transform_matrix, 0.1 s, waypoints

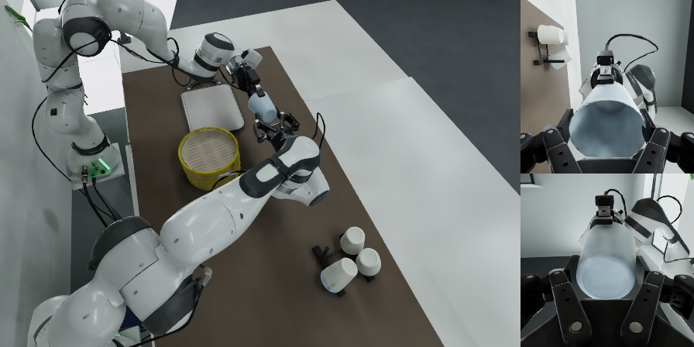R 641 87 297, -8 100 0, -100 -8 1, 65. L 641 127 298, 10 -100 0, -2 0 100, 76. Camera 396 -576 1003, 18 53 -83, 95 -32 0
right matrix: -0.006 -0.997 -0.082 0.641 0.004 -0.082 0.997 0.087 -1.000 0.006 0.004 0.297; gripper: 0.065
left matrix: 0.995 -0.024 0.098 0.641 0.098 0.001 -0.995 0.127 0.023 1.000 0.003 0.298; gripper: 0.076

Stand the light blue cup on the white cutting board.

right matrix: -0.004 -0.996 -0.093 0.639 -0.005 -0.093 0.996 0.088 -1.000 0.005 -0.005 0.298; gripper: 0.026
left matrix: 0.996 0.008 0.091 0.643 0.091 -0.004 -0.996 0.132 -0.007 1.000 -0.005 0.298; gripper: 0.036
